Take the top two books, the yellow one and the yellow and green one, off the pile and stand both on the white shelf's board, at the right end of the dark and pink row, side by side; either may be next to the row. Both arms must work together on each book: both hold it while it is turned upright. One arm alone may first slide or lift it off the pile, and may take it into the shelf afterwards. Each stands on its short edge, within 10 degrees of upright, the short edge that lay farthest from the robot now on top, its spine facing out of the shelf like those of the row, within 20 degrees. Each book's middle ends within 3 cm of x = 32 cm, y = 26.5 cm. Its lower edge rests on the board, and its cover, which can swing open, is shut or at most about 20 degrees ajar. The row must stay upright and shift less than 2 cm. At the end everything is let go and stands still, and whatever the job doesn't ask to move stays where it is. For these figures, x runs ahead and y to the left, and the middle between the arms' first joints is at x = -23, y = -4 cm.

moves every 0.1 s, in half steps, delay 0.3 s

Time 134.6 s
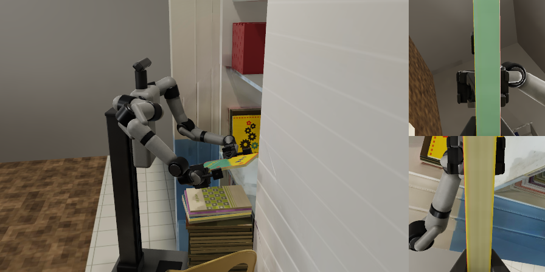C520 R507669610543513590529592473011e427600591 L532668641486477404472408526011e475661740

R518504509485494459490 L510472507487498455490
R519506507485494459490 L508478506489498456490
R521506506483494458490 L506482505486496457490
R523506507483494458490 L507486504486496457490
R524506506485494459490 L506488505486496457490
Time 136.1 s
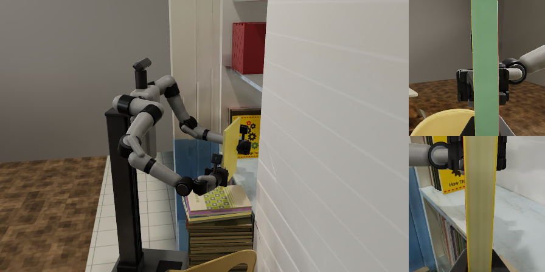C520 R524668612539501592592504461011e425633593 L538656647464471411408496538010e479658738

R504494502 L500494496
R504494502 L500494496
R504494502 L500494496
R504494502 L500494496
R503496504 L500494496
R503498504 L500496496
R503498504 L500496496
R503498504498500499540 L500496496
R503498504498500499540 L500496496
R502498501500500500532 L502498496
R501498498500500500511 L504504502
L504504504
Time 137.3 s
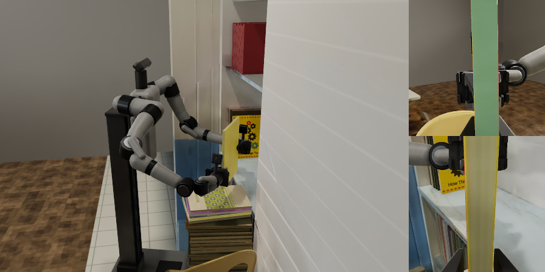C520 R525668612538501592592502462029e426635594 L538655646464471412408499538010e479657737

R504498497 L504504504
L504504504
R499500493 L504504504
R496500487 L504504504
R489502468 L504504504
R485498450 L504504504
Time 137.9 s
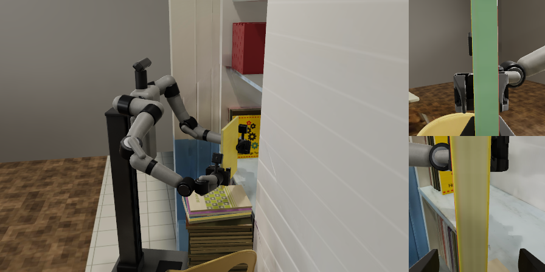C520 R525667613538501593593501462050e426635594 L538654645463471412408499539010e479657737

R484498447500508500500 L510502503500492500490
R486498453501512498500 L515504501502484501490
R488506462500518500500 L530506499502470501490e486512522
R490506470499524502500 L537510498502460501490e479518523
R495504484498520504500 L543508499500450500490
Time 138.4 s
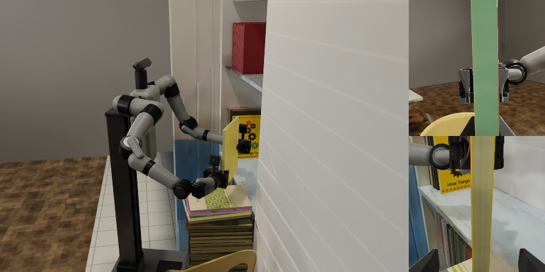C520 R522666604540500592592500460050e425634594 L539654645466471410406499535010e478658738

R494506490498514504500 L547506499500446500490
R496504494499508502500 L546508498500448500490
R500506496 L542508497500448500490
R504500497 L543504495498446499490
R503500495 L544496493496448498490
